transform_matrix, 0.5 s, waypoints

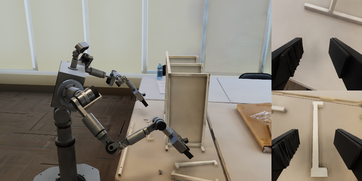R 773 -524 90, 66 -4 -75, -8 -100 -1, 60. L 684 248 94, 58 4 -81, 6 -100 0, 45. Base. Head -20 45. Camera 200 -1843 996, 18 92 -34, 98 -19 0
right matrix: 0.745 -0.077 0.662 0.773 -0.063 -0.997 -0.045 -0.524 0.664 -0.008 -0.748 0.090; gripper: 0.060
left matrix: 0.811 0.062 0.582 0.684 0.050 -0.998 0.036 0.248 0.583 0.000 -0.812 0.094; gripper: 0.045
base: 0.000 0.000 0.000
head: -0.350 0.784

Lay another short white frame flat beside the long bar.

right matrix: 0.745 -0.077 0.663 0.790 -0.063 -0.997 -0.045 -0.523 0.664 -0.008 -0.747 0.070; gripper: 0.036
left matrix: 0.810 0.062 0.583 0.684 0.050 -0.998 0.037 0.247 0.584 -0.001 -0.812 0.095
base: 0.000 0.000 -0.001
head: -0.346 0.783
